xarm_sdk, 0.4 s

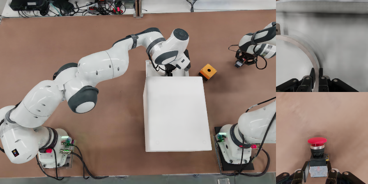R 490 -693 33, 0 0 -100, -70 -72 0, 36. L 372 -157 128, -1 1 -100, -100 -1 1, 8. Camera -95 12 1038, 36 1 -93, -2 -100 -2
right.set_servo_cartesian([489.8, -692.5, 32.8, 179.9, 0.0, -44.1])
right.set_gripper_position(360)
left.set_servo_cartesian([372.2, -156.8, 128.1, 179.6, 0.9, -89.3])
left.set_gripper_position(78)

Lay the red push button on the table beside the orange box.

right.set_gripper_position(2)
left.set_servo_cartesian([372.7, -156.8, 114.0, 179.9, 0.1, -89.3])
left.set_gripper_position(3)
